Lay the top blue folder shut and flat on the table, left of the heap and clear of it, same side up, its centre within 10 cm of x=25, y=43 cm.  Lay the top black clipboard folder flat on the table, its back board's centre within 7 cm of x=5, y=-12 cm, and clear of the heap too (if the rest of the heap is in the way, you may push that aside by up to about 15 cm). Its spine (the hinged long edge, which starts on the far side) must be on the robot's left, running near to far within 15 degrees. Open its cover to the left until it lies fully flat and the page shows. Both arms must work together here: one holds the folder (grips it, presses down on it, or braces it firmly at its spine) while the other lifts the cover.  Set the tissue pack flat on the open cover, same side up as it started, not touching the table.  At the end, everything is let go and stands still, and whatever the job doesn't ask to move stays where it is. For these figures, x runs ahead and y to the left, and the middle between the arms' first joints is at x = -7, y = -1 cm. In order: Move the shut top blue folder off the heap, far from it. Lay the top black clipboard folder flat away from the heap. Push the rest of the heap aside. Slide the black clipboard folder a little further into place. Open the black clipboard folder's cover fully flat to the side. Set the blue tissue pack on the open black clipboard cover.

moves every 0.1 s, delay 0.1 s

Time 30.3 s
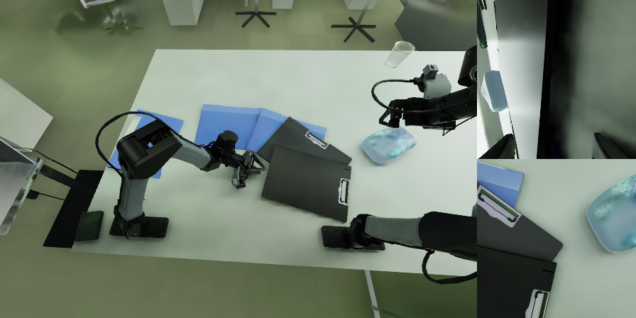C562 R607603335502589545600501493098 L517671326590538480463593508044

hold
hold
hold
L507500499
L515500497
L522500495
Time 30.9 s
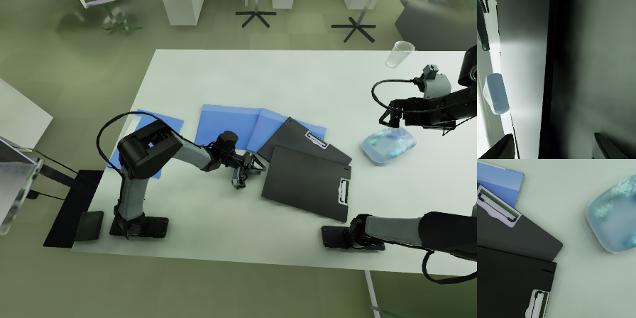C562 R607603335502589545600501493098 L518671325590537479464593508044

L526499497
L526499500500497502500
L526499503501496502500
L518498506501495502486
L510496507500495502486
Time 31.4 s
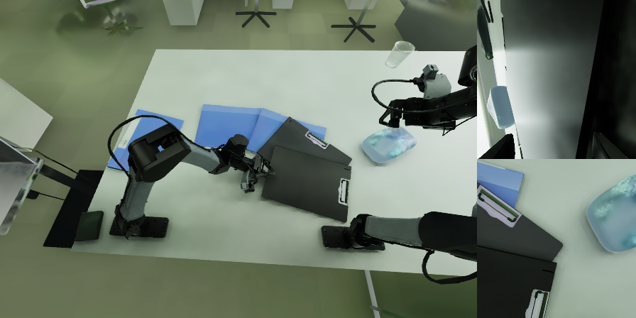C562 R607603335502589545600501493098 L527671321590537477464593510038

L504495509500496502477
L503492509500496501484
L504488509501497500476
L505484509502497499483
L503482509500496500486
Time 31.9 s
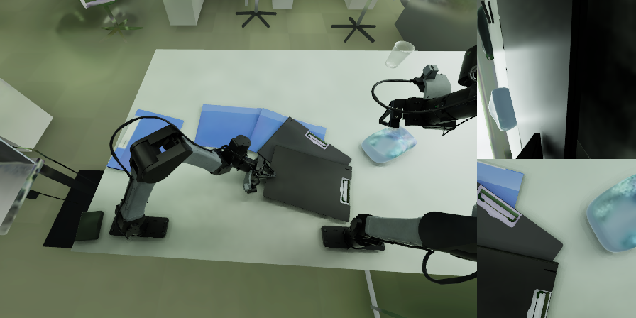C562 R607603335502589545600501493098 L529668321591534476469594513012

L497487507496494503489
L496479507495494499489
L496471507494494496490
L496461507493495491491
L496454507493495487492
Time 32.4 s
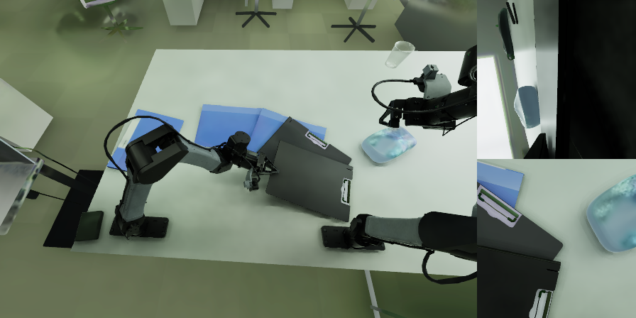C562 R607603335502589545600501493098 L530659320593526475476596510007

L495465509494495490494
L497469510496495492494
L499469512499496493494
L500471512501496493494
L500472511502496494494
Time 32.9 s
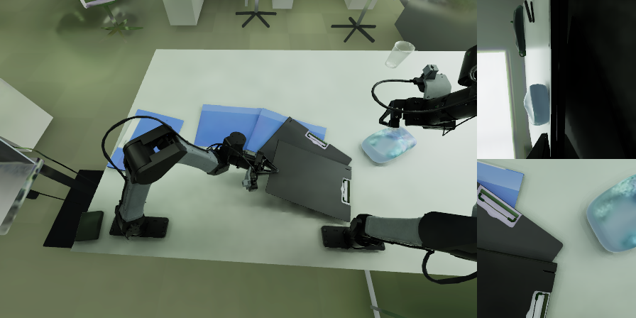C562 R607603335502589545600501493098 L529658320594521475479598502006

L500472511502496494494
L501473511503497494494
L502476509504497494494
L503480504505499494494
L504485500504501495494
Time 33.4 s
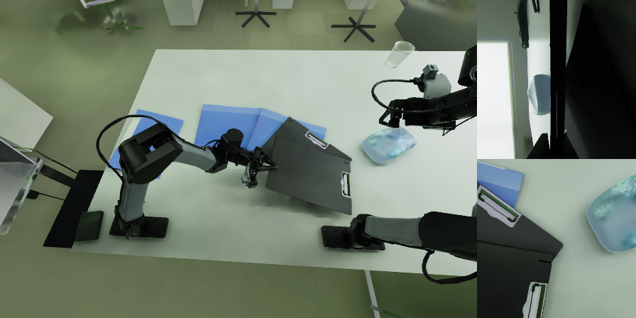C562 R607603335502589545600501493098 L528654323596520479480598500006

L504490498504501496494
L504493498503501497494
L503494498503501497494
L502495500502501498494
L502496500
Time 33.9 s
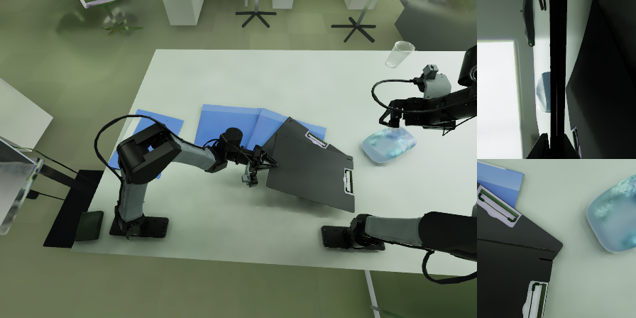C562 R607603335502589545600501493098 L528652323596518480482598502006

L502498500
L502498500
hold
hold
hold
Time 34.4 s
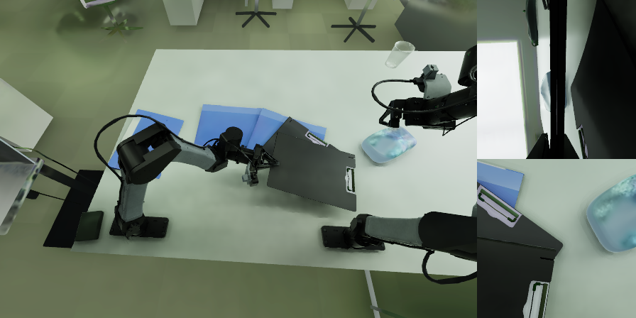C562 R607603335502589545600501493098 L529651324597516480484599504006

L499502499
L499502498
L499502498
L499502499
L499502499
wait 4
L485499503500492501494
L471497506500485501494
L470496507500484500494
L468491513501480498494
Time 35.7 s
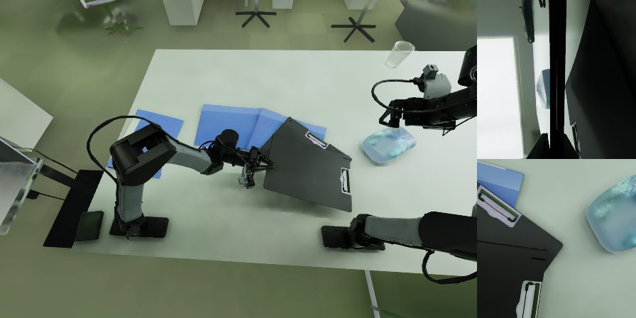C562 R607603335502589545600501493098 L522651321597519485481598501006

L466488521502476497494
L468490520501477498494
L466488522501475498494
L463487523502474497494
L467490520502477497494
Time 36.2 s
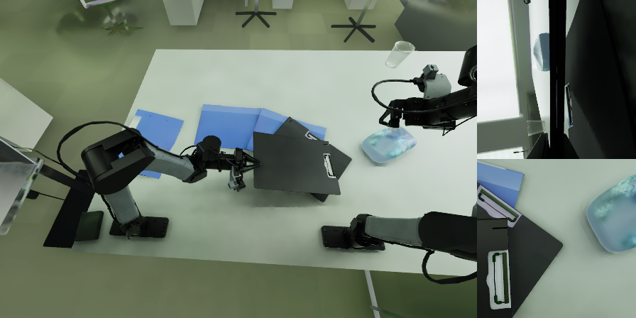C562 R607603335502589545600501493098 L510649323598520507480598498006

R488508502497501502500 L468491521501478497494
R475517505495502505500 L470491521501478497494
R465525507492504507500 L466491520501477497494
R473522506493505506500 L473491518502481497494
R475521507494507505500 L472491519502481497494
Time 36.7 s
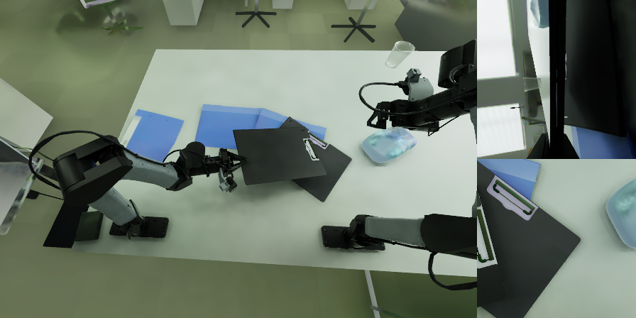C562 R597609336496592539600507494098 L499647326594520527480598494006

R474522507494508505500 L470491519502480497494
R467526507493507506500 L464492518501477497494
R475521506494507505500 L471492517501481497494
R475522504494508505500 L470494518501480498494
R473522502493508504500 L468496518501479498494
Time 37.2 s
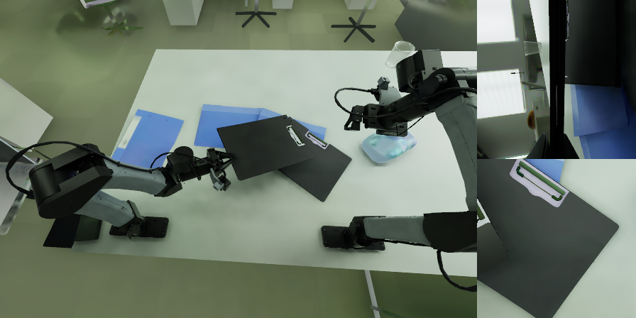C562 R586616338492595531599512488098 L490644329588519544483598493006

R466527500492508504500 L461499517500477499494
R474522500493507503500 L468501516500481499494
R475522497493508502500 L468501516500480499494
R474522495493508501500 L466503517499479500494
R467527492492508501500 L460503516499477500494
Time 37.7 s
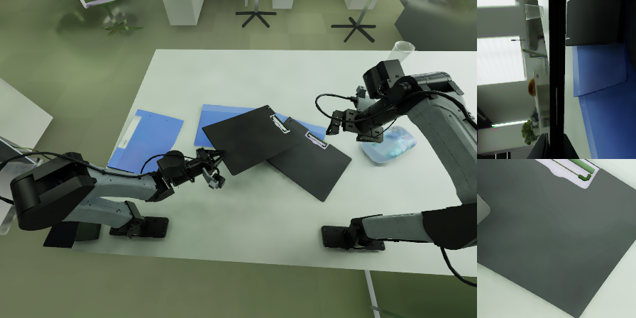C562 R574624337489597523597515482098 L480643332579518558484598491006

R475523494493507500500 L467502514499480499494
R478524493494508499500 L465503515499480499494
R477524491494508499500 L463505515499479500494
R472529486493508498500 L458505515499477500494
R479524490494507498500 L465504514499480500494
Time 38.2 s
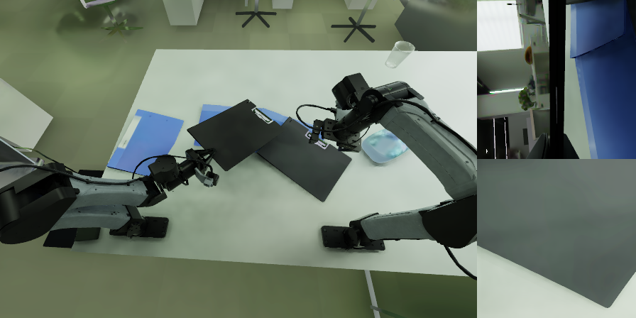C562 R564633333489598515596514477098 L471643334569518570486598489006

R481525489494508497500 L464504514499479500494
R481527487495508497500 L462505514499478501494
R477532481494507496500 L456506513498476501494
R483526485495506496500 L463507512498480501494
R485525485495507496500 L461508512498479501494
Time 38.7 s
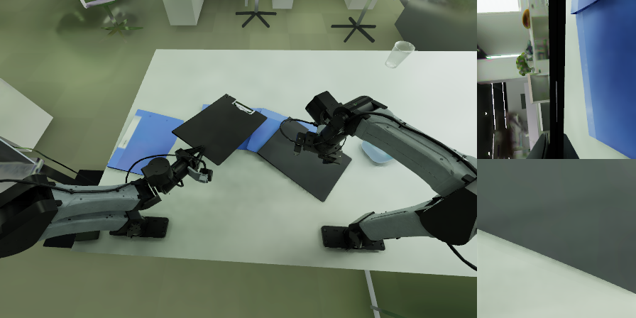C562 R553644326492599506595510472098 L460641337553517583489599487006

R485527484496508495500 L460509512498478501494
R482533478495507494500 L456510511498477501494
R487528482496506494500 L462508510499480501494
R489529484496507495500 L471507508499484501494
R489531485497507495500 L481507506499489501494
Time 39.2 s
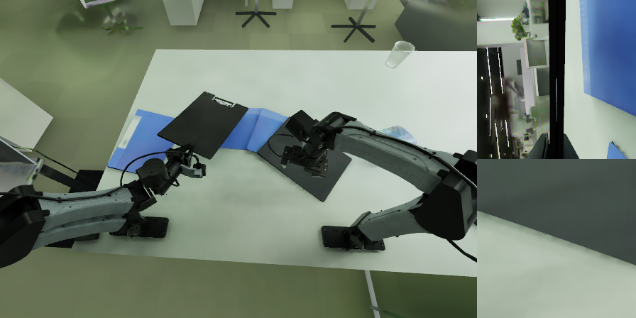C562 R545653319495600502594505466098 L451642340538517591491598485006

R489534483497506494500 L486507504499492501494
R492537487497505495500 L487506503499493500494
R496535493499505496500 L487506503499493500494
R499531497500504497500 L488506503499493500494
R500527498500503497500 L489505503500493501494
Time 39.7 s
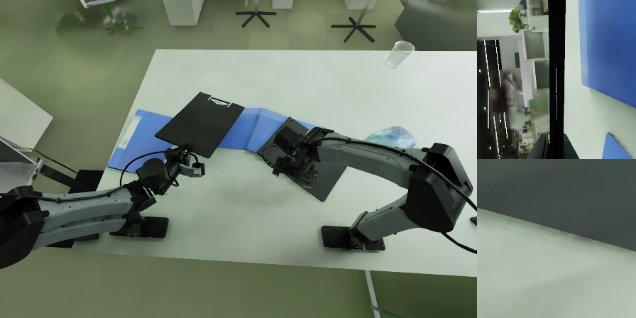C562 R542666315498600498592501462098 L449643340535518592491598484006

R501522499 L493503503500495500494
R502520499 L496501502
R503517498
R504513497500500497500 L501497500
R504512497500500497500 L501497500
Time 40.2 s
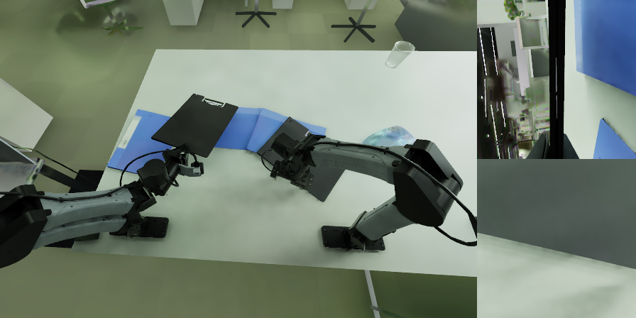C562 R541672315497600499592502461098 L447644341530519593491598482006

R505513496500500496500 L501498500
R506514495499500496500 L501499500
R506515495499500496500
R507512495499500496500
R506508496499500496500
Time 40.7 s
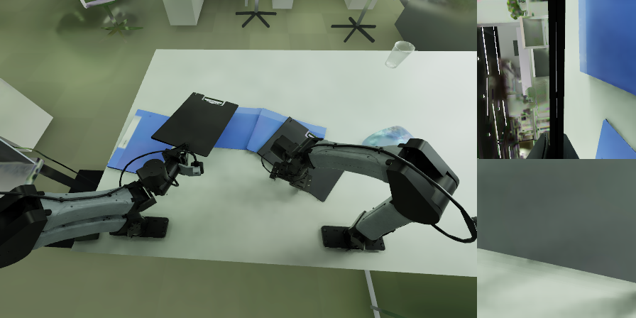C562 R540675315497600499592503461098 L447643341531518594493598484006

R506506496499500496500
R506505495499500496500
R507505495499500496500
R507505495499500495500
R507505495498500495500
